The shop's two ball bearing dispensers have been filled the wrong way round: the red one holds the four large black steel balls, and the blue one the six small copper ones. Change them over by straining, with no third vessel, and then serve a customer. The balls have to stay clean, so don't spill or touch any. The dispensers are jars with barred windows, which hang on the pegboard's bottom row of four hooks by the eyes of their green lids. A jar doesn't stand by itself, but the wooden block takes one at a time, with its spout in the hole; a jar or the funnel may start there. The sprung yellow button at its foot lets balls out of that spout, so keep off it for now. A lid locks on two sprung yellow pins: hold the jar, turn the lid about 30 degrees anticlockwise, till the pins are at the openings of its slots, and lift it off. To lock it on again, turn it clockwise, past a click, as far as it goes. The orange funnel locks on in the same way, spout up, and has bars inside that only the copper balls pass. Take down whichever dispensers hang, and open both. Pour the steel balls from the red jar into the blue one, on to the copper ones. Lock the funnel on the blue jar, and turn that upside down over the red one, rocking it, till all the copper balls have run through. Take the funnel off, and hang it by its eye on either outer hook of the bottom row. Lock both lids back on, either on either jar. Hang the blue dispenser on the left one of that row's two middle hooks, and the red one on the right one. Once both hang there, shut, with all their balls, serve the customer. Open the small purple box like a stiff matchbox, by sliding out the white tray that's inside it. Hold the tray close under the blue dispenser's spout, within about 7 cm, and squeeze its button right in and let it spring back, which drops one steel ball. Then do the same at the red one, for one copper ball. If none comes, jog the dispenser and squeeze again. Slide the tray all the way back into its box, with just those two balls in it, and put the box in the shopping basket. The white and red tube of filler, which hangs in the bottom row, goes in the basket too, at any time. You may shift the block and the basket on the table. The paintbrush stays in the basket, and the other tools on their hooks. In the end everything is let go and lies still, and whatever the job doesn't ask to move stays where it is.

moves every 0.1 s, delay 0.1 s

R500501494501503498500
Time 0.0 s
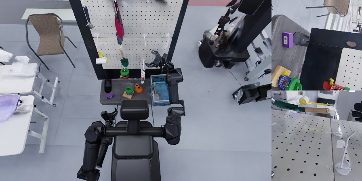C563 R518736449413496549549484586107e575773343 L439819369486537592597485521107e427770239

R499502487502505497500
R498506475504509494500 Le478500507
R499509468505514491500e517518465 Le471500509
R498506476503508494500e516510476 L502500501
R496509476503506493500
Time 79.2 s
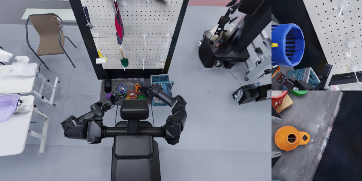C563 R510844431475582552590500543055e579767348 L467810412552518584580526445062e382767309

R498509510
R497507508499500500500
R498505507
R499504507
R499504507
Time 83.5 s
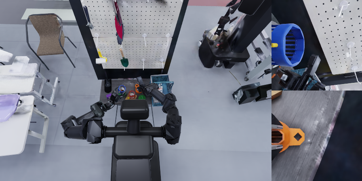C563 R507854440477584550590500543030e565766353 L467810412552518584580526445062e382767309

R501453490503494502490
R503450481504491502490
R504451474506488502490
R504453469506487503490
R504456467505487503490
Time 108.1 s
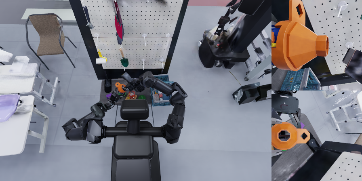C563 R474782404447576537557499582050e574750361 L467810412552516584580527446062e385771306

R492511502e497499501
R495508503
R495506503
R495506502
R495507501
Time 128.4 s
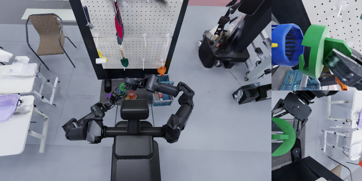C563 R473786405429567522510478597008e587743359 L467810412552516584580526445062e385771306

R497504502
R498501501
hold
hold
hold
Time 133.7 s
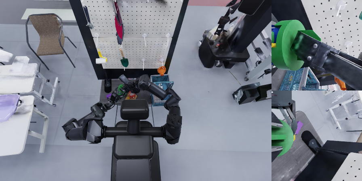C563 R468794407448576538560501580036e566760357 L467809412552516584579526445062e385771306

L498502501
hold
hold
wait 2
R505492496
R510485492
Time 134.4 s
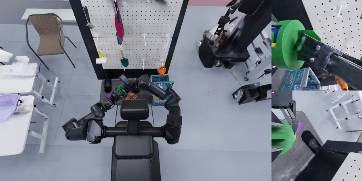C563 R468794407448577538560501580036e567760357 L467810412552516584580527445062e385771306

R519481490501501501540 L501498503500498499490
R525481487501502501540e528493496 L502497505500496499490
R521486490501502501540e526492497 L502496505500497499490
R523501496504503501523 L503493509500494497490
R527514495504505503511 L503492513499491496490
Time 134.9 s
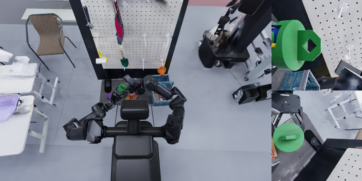C563 R479786402447574542563500578088e578760353 L467809415546516587584525451062e387773307

R529521492503506504500 L505491512499491495490
R527523492503506504500 L504490513499491496490
R527525492503506504500 L505491514499491496490
R528527493503506504500 L505489515500490495490
R519519494501504502500 L502493509500494497490
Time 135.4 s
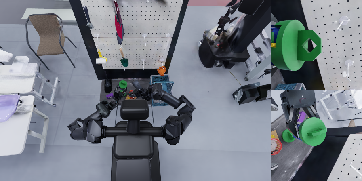C563 R492795401447567553570500571090e592766341 L469806420533515593592517464062e393778309

R512524494502505502500 L502494510499494497490
R509529499506507505500 L502493514499490496490
R509538492503506504500 L505490514499490496490
R504540492503506503500 L503492513499490496490
R499540497505507504500 L503490514499490496490
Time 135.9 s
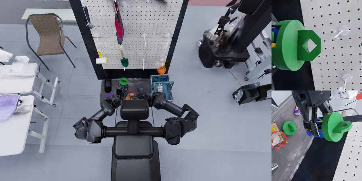C563 R498807401449557564578498563090e598771327 L471803426519516597597510479062e401783311

R495544495504507505500 L504492514499491496490
R496532494501505503500 L502494510500494497490
R497531495501505502500 L502495510499493497490
R497532502506507504500 L501494512499491497490
R496541497504507504500e478521478 L504491513500491496490
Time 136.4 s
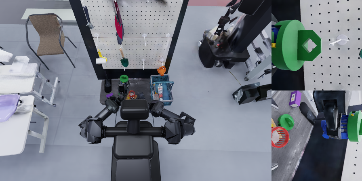C563 R497824403454545577585498552090e593779317 L473800433504517599600503495062e410787315

R496533494501505502500 L501495510499494498490
R497525497502505502500 L501497505
R498521501503504503500 L498498502e504502498
R498523498501503502500 Le504502497
R499518498502503501500
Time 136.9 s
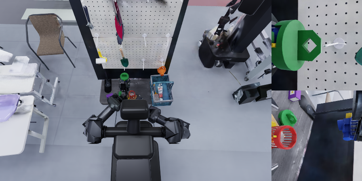C563 R495835402458539582589500546090e586786311 L473799435499517598600501501062e416788317

R498514499502503501500
R498513498
R498510499500502501500
R499509499501502501500
R499510499501502501500
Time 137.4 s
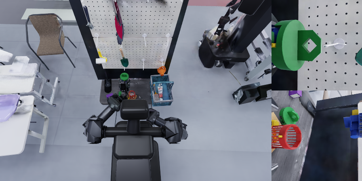C563 R495840403461536585591500542090e581788310 L473798435499517598600501501062e416789317

R499510499
R498507498500501501500
R499503499
R499502499
hold
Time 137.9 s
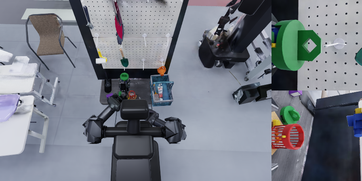C563 R495843403462534586592501540090e579789309 L473798435499517598600501501062e416789317

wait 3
L500497503
L500494506
L501487512499499499490
L502484516
L501486519
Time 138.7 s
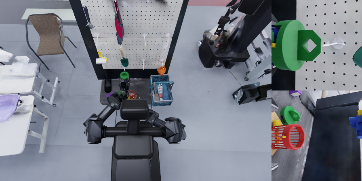C563 R495843403462534586592501540090e578789309 L473796438499519598600501501062e417788319

L499494518
L499499511
L500502509
L500504509
L499503508
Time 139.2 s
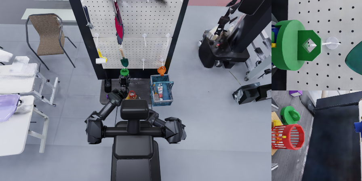C563 R495843402462534586592501540090e578789309 L473794445499519598600500501062e420787324

L500502506
L500504505
L500505504
L501507503
L502505502e497497504
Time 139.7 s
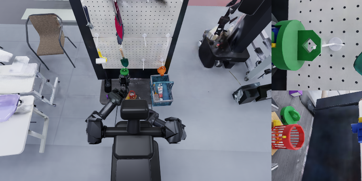C563 R495843402462534586592501540090e578789309 L473797447498519598600500502062e420787325

L501502501e496497504
hold
hold
hold
L499501500499500500531
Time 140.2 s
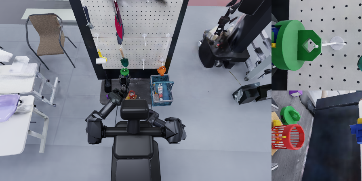C563 R495843402462534586592501540090e578789309 L473797447499519598600500501062e420786326

L499501500499500500531
L499501500500500500527
L499501500500500500509
L499502500
L499503500
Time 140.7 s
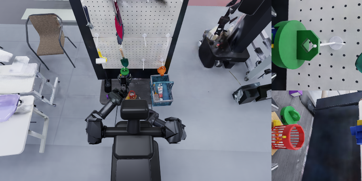C563 R495843402462534586592501540090e578789309 L474796447499518598600499501092e420786326

L499503500
L499503500
L499502500
L499502500
L499500490
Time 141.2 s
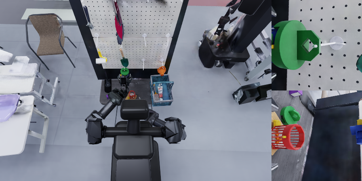C563 R495843402462534586592501540090e578789309 L473797447499519598600499501092e419786325

L499498480
L500499469499500501470
L500498464498501501470
L501499465498502500479
L497511472494503501495
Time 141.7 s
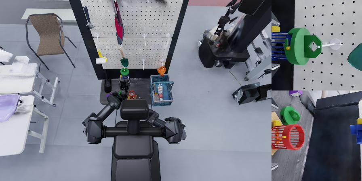C563 R495843402462534586592501540090e578789309 L473795435499520598600501501065e414787320

L494525476488505502500
L489530485486505503500
L489532491485505503500
L490525495489504502500
L489525497489504502500
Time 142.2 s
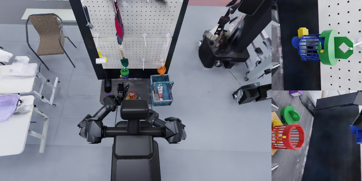C563 R495843402462534586592501540090e578789309 L469809426507542591600503491063e407785316

L489532495486505503500
L489525497489504503500
L489525497489504503500
L488531495486505503500e499497506
L489525497489504502500e501499505
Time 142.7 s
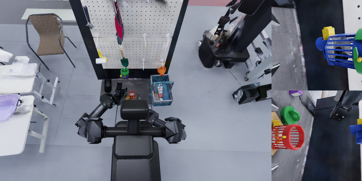C563 R495843402462534586592501540090e578789309 L465824423513562577598504481063e404782318

L490525497489504502500
L490532495486505503500
L490526496489504503500
L491526496489504502500
L491530495487505502500
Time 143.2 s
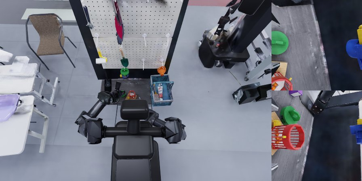C563 R495843402462534586592501540090e578789309 L461836421516576563596502473063e404781323

L491527497489503503500
R500501499 L497521501494502502500
L502519503496502500500
L501516503
L501513503
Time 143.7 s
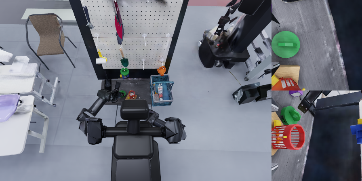C563 R495844402462534586592501540090e578789309 L458848422517584552595500468063e406779329

L502511502498500501500
L502509501
L502507502
L501509501498501500500
L502508501
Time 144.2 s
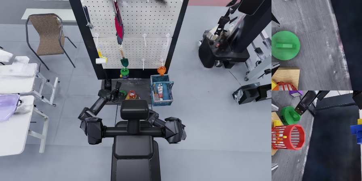C563 R495844402462534586592501540090e578789309 L459852423517585550595500467063e408779331

L500506501
L501504499
L502502499
L502501499
L502501499
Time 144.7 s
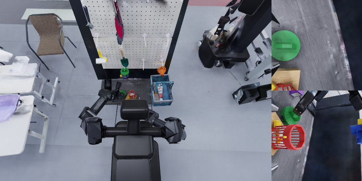C563 R495844402462534586592501540090e578789309 L458853423517585549595500467063e409779332

L502501499
L502501499
L501501499
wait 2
R498505505
R496510510
R493515520 L501504501
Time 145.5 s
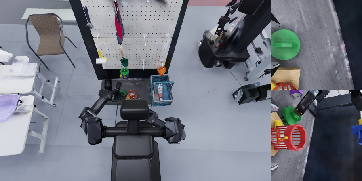C563 R494845403462535586592501540090e576790309 L459853423517585549594500467063e409779332

R490518527 L502507503
R493512523 L502506503
R494508523 L502506504
R494508524 L502507505
R494506524 L503508504
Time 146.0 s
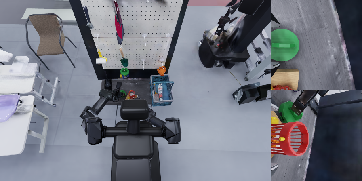C563 R489853412462535586591501541090e565791315 L459856425517585549594500467063e411779333

R495505520 L501507503
R497503514 L501504502
R499500508500501499471 L502505504
R501498505500501499471e502497509 L503507505
R501498503501500500480e504497509 L502507504
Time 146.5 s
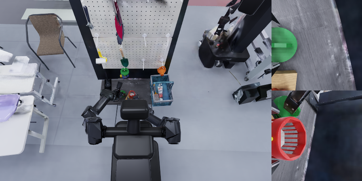C563 R487856418463536586592501539066e558790320 L460860427517585549594500467063e414779335

R500497502 L501506503499501500500
R500499502 L502506504
R500499502 L502506504
R500499502 L502506503
R500499501500500500460 L501503502500500500460
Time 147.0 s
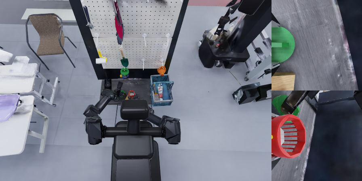C563 R487855419462534586592500540063e558790322 L461863429518586548594499466063e417779337

R500499501500500500460 L500500501500500500460
R500499501500500500460 L500500500500500500460
L500500500500500500468
L500500500500500500480
L500500500500500500493
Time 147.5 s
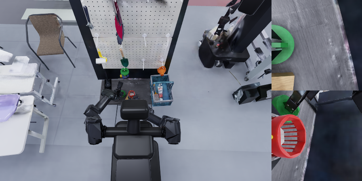C563 R487855419463534586592500540063e559790322 L461863429518586548594499466008e417779337

L500500500500500500493
L500500500500500500493
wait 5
R500494501 L499492495
R500490501 L498484491
R500482500 L495469484501500499493
R500475498 L494458478502500498493
R500467494501499499490 L493453476504501497493
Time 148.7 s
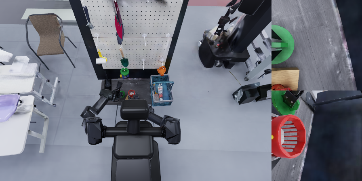C563 R487849419463535586592500540063e565789322 L459852422518585549594499467008e409778331

R501463491501498498490 L494452475504501496493
R502457490503495496490 L493452474504501495493
R504452491505493493490 L493451475504501495493
R506449492506492492490 L498451477504501495493
R506449493507492492490 L505450481505501495493e489499481
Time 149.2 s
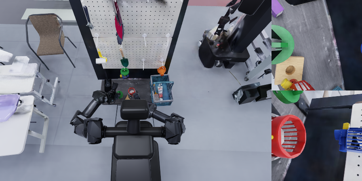C563 R489830415460535585588490546063e579785323 L457830410525581553594494465008e396776320

R506449494507492491490 L511450484506501494493e495502485
R506449493506492491490 L515449486506501493493
R503468497504495495490 L514456488505501494493
R501488501 L510463491504500495493
L509466491503500496493
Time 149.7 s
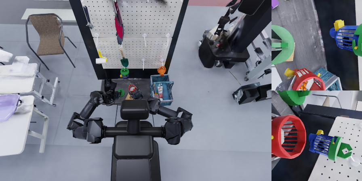C563 R491809412454532583580475554063e591776328 L464805402535573559592486463008e393776314

L505479496503500498493
L510479498503501497493
L516473497503501495493
L517469498504500495493
L521475503504500496493
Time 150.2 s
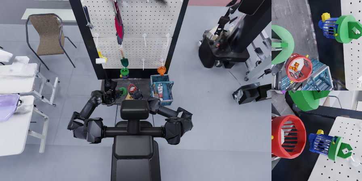C563 R491809412454532583580475554063e591776328 L470792400540567562591482462008e394777316

L524481507504501496493
L522485506503501496493
L517489505502500497493
L510493503
L509499503
